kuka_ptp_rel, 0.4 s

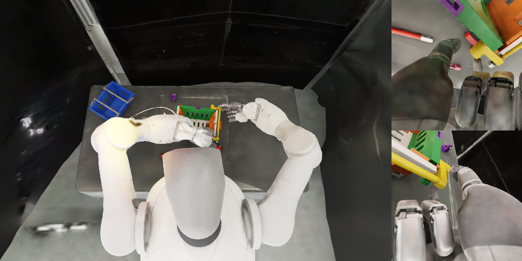R joints 94 -37 -42 64 41 7 -29, 543 -138 93, 15 97 -17, 4 17 98, 35, tips -50 -71 199, -47 -115 199, -25 -77 96, -5 -80 91, 13 -87 82. L joints 104 -13 -47 88 -130 -33 11, 362 -63 86, 22 -24 -94, -21 -96 20, 35, tips -47 74 197, -46 117 197, -25 77 98, -4 79 93, 14 85 83. Camera 47 2 1210, 32 -1 -95, -3 -100 0

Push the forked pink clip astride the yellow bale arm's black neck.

R: PTP_REL {A1 5.10, A2 -4.52, A3 -6.61, A4 7.10, A5 -6.53, A6 2.03, A7 6.84}
R: GRIP(37.5)
L: PTP_REL {A1 2.71, A2 -2.02, A3 -3.68, A4 6.69, A5 -2.82, A6 0.04, A7 -5.42}
L: GRIP(37.3)
